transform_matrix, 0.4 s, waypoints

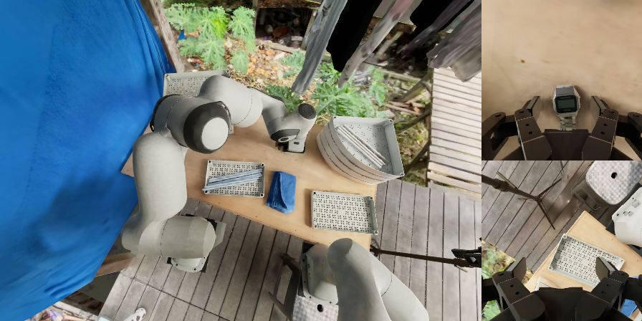R 143 -526 362, 0 -1 -100, -51 86 -1, 85. L 487 -62 19, -1 0 -100, -11 99 0, 62. Camera 60 87 922, 33 7 -94, 21 -98 0
right matrix: -0.862 -0.508 0.003 0.143 -0.508 0.862 -0.006 -0.526 0.000 -0.006 -1.000 0.362; gripper: 0.085
left matrix: -0.994 -0.109 -0.007 0.487 -0.109 0.994 -0.003 -0.062 0.007 -0.002 -1.000 0.019; gripper: 0.062

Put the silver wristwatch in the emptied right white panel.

right matrix: -0.861 -0.508 0.003 0.143 -0.508 0.861 -0.005 -0.525 0.000 -0.006 -1.000 0.362
left matrix: -0.994 -0.106 -0.007 0.485 -0.106 0.994 0.004 -0.060 0.007 0.005 -1.000 0.020
